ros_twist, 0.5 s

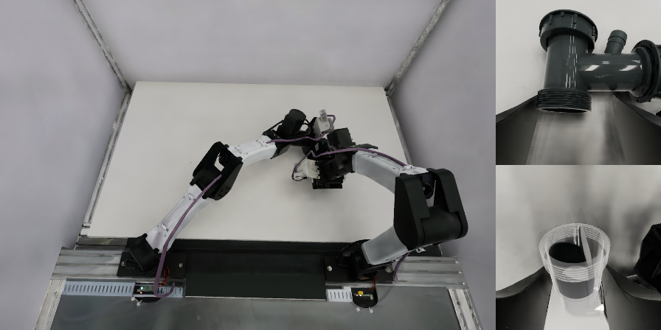R 295 -245 27, 19 24 -95, 97 9 22, 51. L 420 -252 33, 12 -94 -32, -99 -13 3, 81. Camera -120 20 846, 49 1 -87, 2 -100 0

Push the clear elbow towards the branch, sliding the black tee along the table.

right_twist: {linear: {x: 0.003, y: 0.000, z: -0.002}, angular: {x: 0.00, y: -0.01, z: 0.01}}
right_gripper: {position: 0.011}
left_twist: {linear: {x: 0.003, y: 0.013, z: 0.024}, angular: {x: -0.03, y: -0.02, z: -0.01}}
left_gripper: {position: 0.084}
